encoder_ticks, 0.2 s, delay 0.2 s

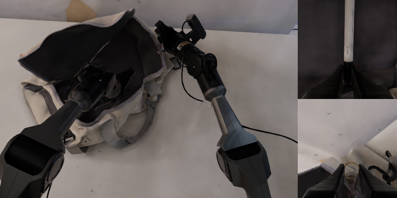R joints 22 157 -149 29 26 37, 655 2 124, 74 51 -45, -14 -53 -83, 23. L joints -22 128 -97 0 45 -66, 481 129 40, 31 -8 -95, 66 -70 27, 14. Camera 84 -1 895, 41 3 -91, 8 -100 0
2295,3833,357,2382,2344,2464,23,1801,3502,943,2052,2558,1303,14

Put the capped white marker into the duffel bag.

2295,3833,357,2382,2344,2464,0,1803,3515,955,2058,2545,1304,32
